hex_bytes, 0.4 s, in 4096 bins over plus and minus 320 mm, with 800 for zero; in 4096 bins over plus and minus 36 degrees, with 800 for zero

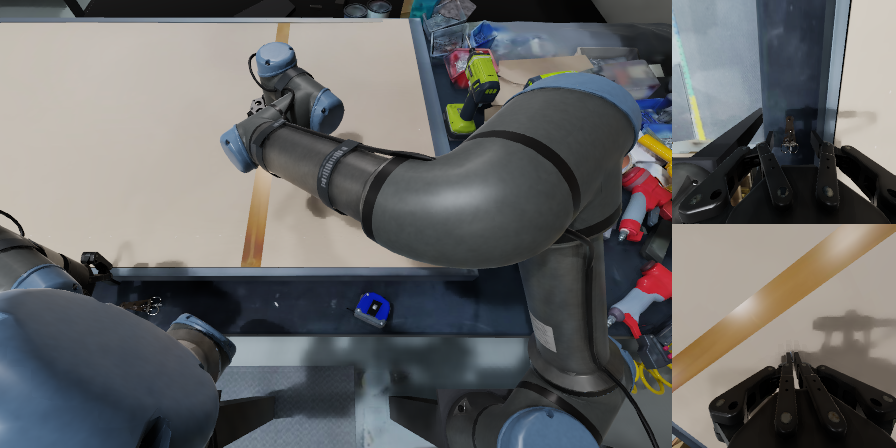R -107 668 531, 0 100 -1, 56 1 83, 6. L -485 662 166, 0 100 0, -1 0 100, 60. Camera 692, 1 89 46, 100 -1 0

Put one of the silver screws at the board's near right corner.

7FE7FE7FD800800800FFC800800800800800800509
